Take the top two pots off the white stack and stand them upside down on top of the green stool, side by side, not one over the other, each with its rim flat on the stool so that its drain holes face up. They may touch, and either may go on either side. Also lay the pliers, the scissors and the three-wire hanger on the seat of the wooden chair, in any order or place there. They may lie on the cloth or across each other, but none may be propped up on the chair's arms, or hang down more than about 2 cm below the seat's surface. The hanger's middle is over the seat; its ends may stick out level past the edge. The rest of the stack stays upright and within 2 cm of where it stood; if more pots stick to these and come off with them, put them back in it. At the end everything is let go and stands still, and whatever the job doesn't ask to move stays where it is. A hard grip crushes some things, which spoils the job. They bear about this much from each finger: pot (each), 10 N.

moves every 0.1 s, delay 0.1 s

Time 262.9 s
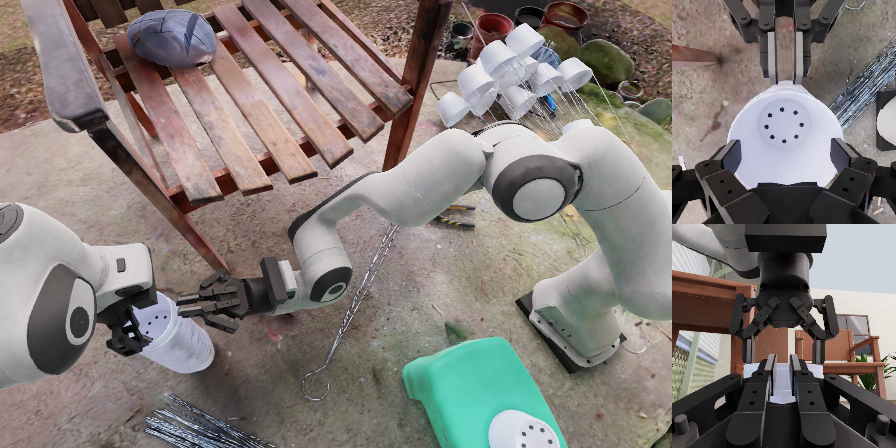C561 R431661298418450470466500594014e573619343 L415663293501600499534498406080e441577178

R498494500
R498496500
R498497500
R498498500
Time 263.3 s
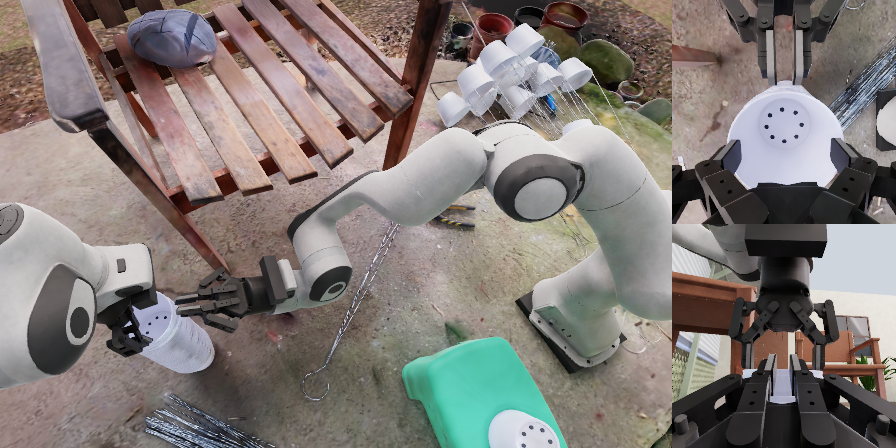C561 R431660298419450470466499594014e573619343 L415663293501600499534498406080e441577178

R498498500
R498499500
R498500500
hold
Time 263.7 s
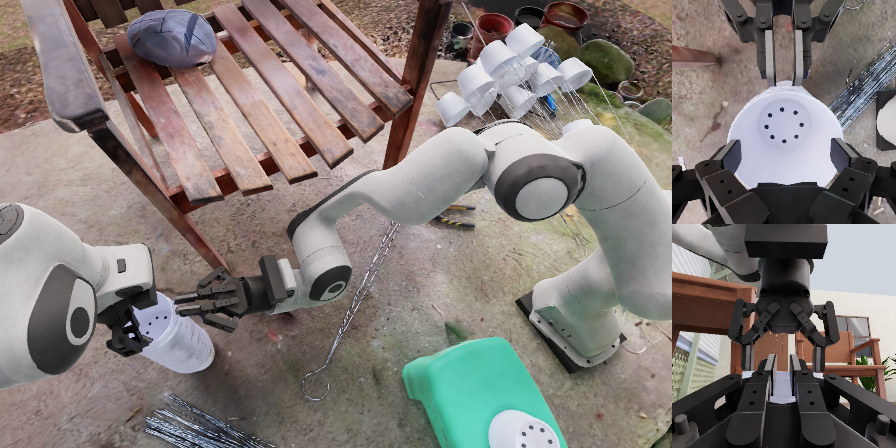C561 R430659298419450470466499594014e573618343 L415663293501600499534498406080e441577178

hold
hold
hold
R498500500
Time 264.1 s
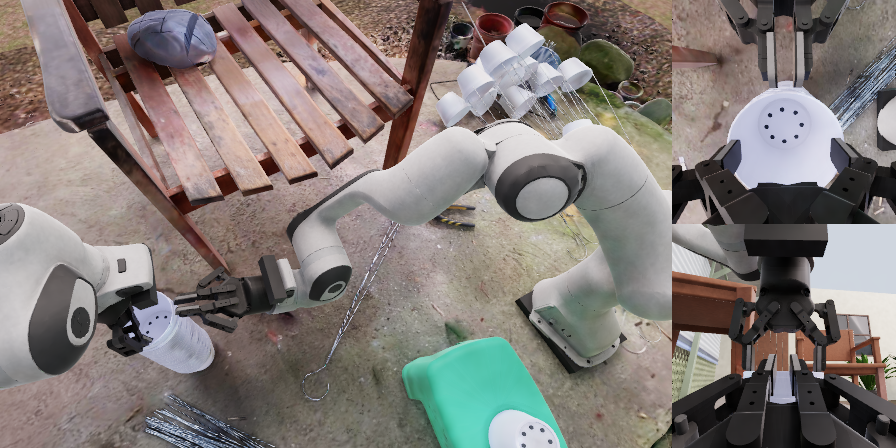C561 R430660298418451470466500594014e573618343 L415663293501600499534499406080e441577178

R498500500
R497500499
R496500499
R496500498
R495501498
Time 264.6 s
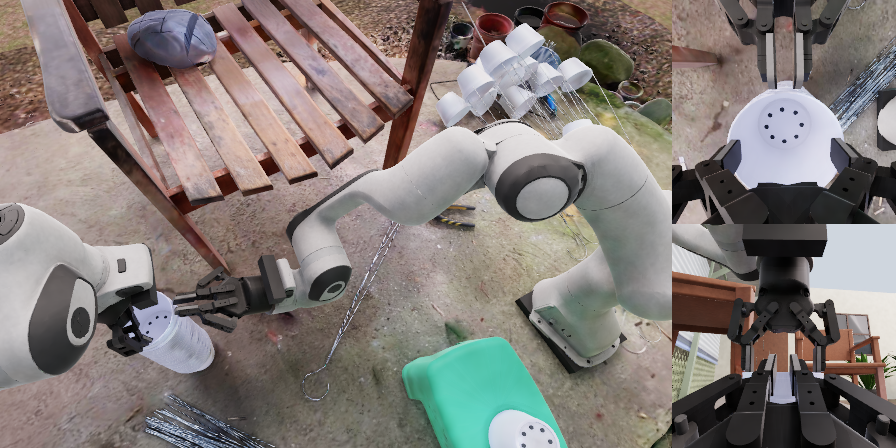C561 R430659298418451470466500594014e573618343 L415663293501600499534499406080e441577178

R496502498
R497502498
R497502498
R497502498
R497502498
R497502498
R497502498
R497502498
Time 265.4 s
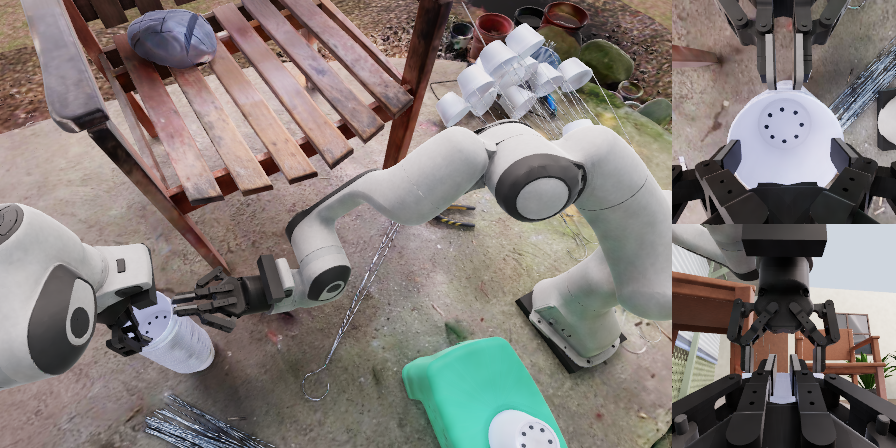C561 R429659298418451470466500594014e573618343 L415663293501600499534499406080e441577178

R498502498
R498501499
L502499501
L502498502
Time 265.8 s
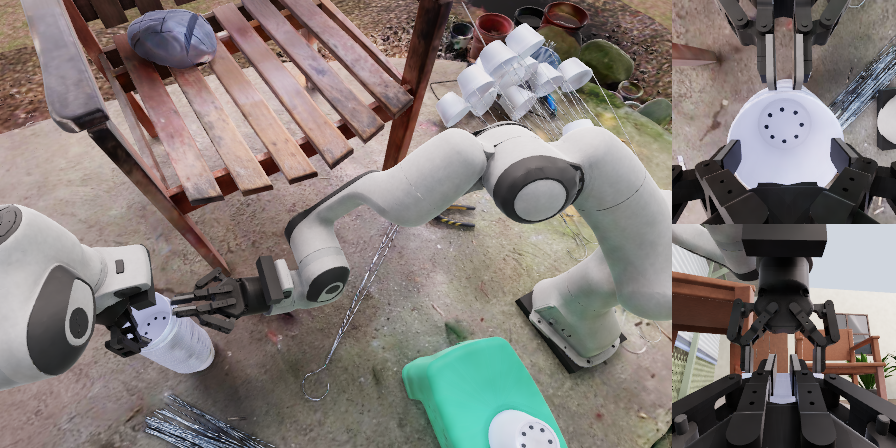C561 R429659297418451470466500594014e572619343 L415663293501600499534498406080e441577178

L502498502
R501502502 L501498501
R502502502 L500498501
R502502502 L500498501
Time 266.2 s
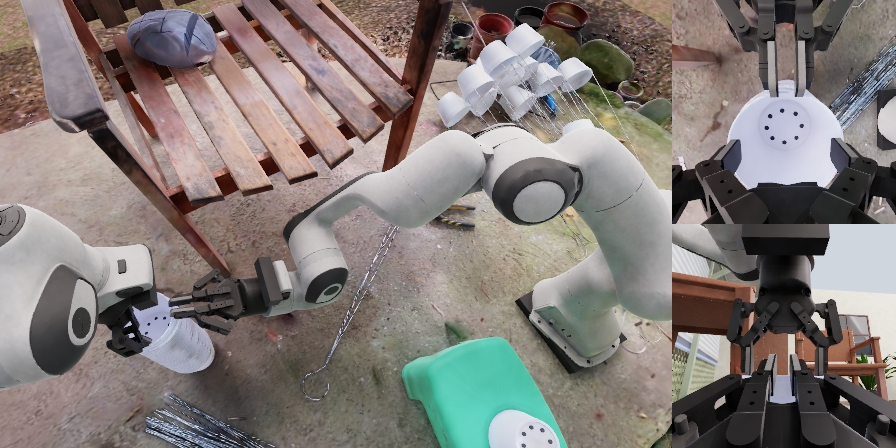C561 R428659297418450470466500594014e572620342 L415663293500600499534499406080e441577178

R502502502
R502501501
R502501501
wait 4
R502500499
R502500499
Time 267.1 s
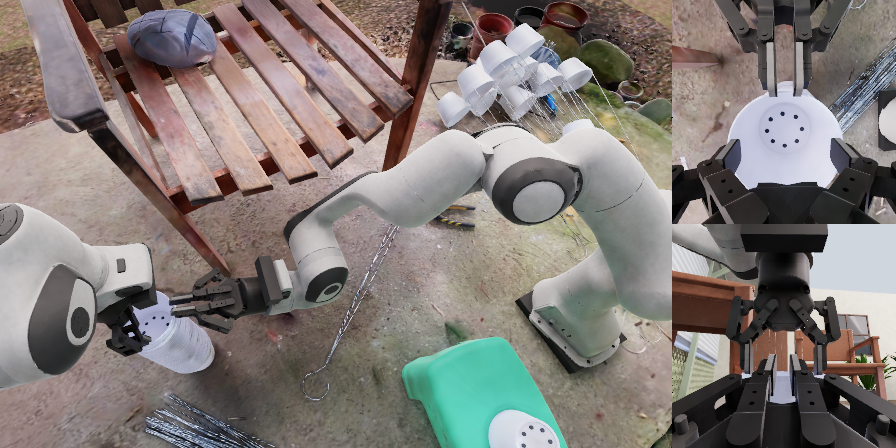C561 R428660297418451470466500594014e572620343 L415663293501600499534499406080e441577178

R502500499
R502500499
R502499499
R502499499
R503499500
R505500500
R507500501
R509500503
R509500504
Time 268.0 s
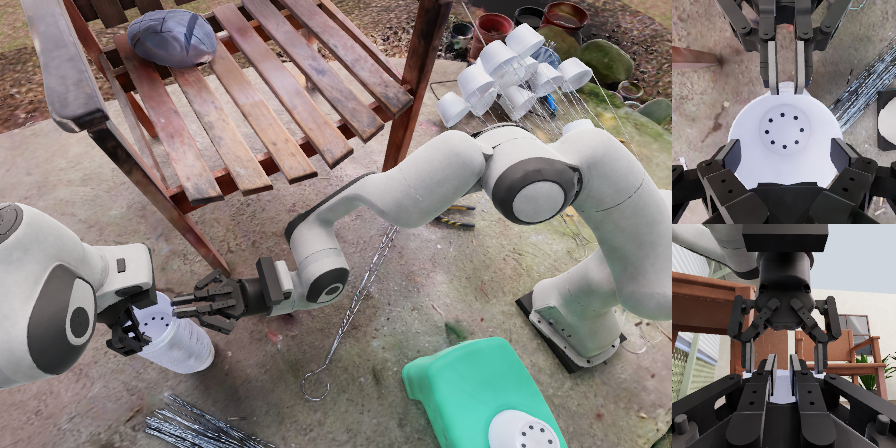C561 R429660297418450470466500594014e572619343 L415663293501600499534499406080e441577178

R509500504
R508498504
R506497503
R504494503
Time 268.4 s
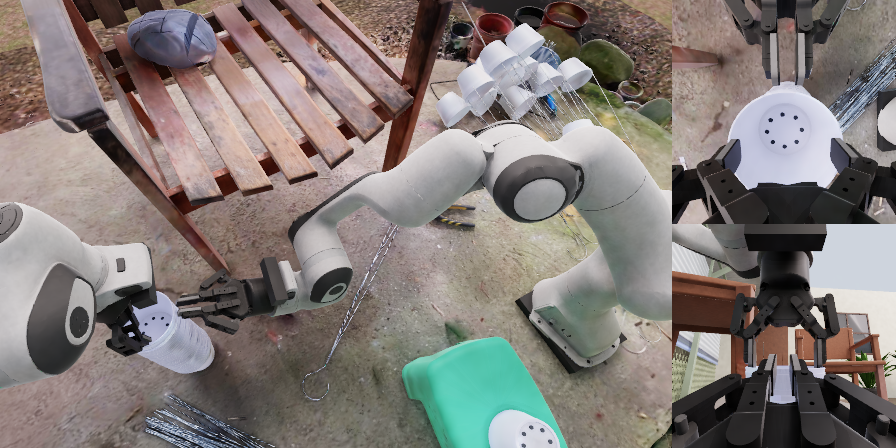C561 R431662298418451470466501594014e573619343 L415663293501600499534499406080e441577178

R503493503
R502492502
R502492502
R502493502
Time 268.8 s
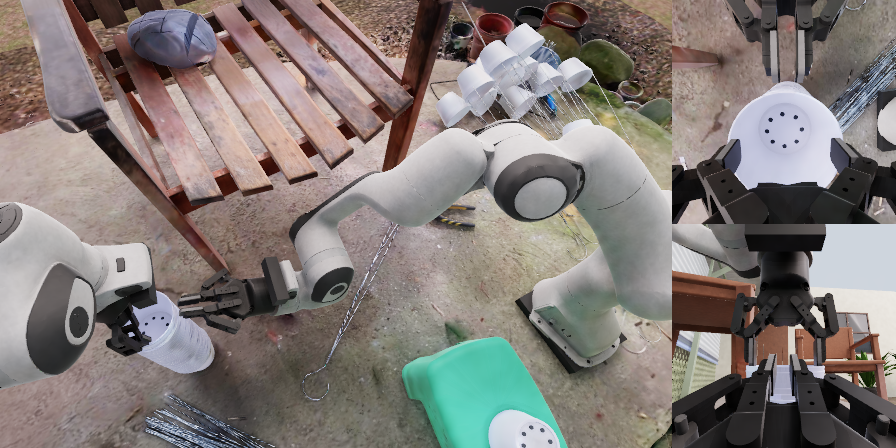C561 R431661298418451470466501594014e573618344 L415663293501600499534499406080e441577178

R502495501
R501498501
hold
hold
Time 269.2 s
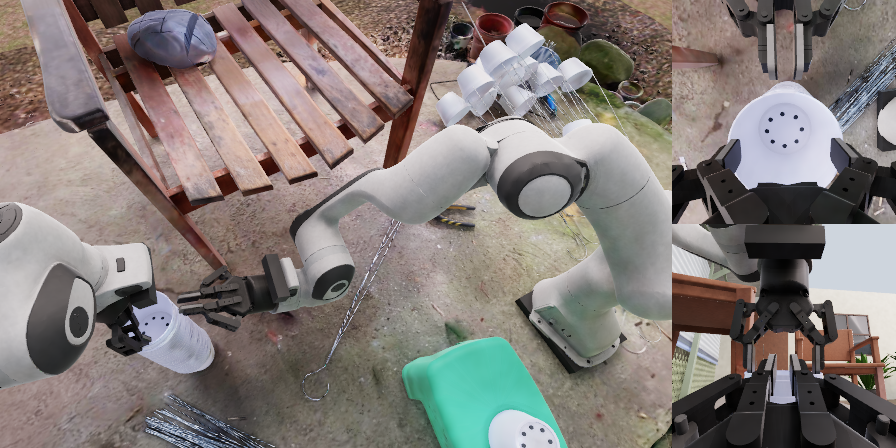C561 R432660298418451470466500594014e574617344 L415663293501600499534499406080e441577178

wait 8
R499502500 L499503500
R499503500 L499504500
R498505500 L499507500
R498507500 L499509500
